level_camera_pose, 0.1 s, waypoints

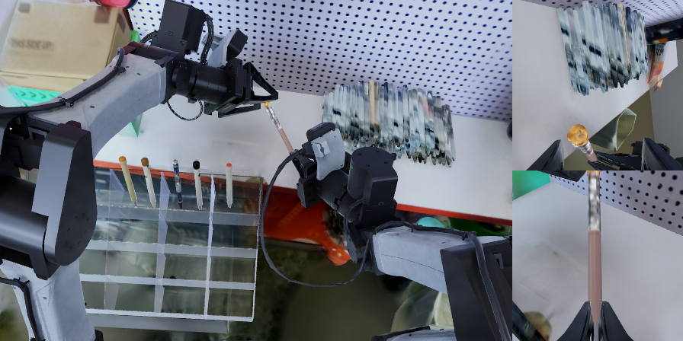R 101 620 352, -52 39 76, 83 2 55, 7. L 34 555 432, 84 52 16, 55 -81 -21, 49. Camera 701, 4 89 46, 100 -4 0
R525655338448539576583502555007 L508639358584552516555419479049

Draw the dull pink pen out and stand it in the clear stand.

R525652339448536578583500555000 L512641358584552513554418480050
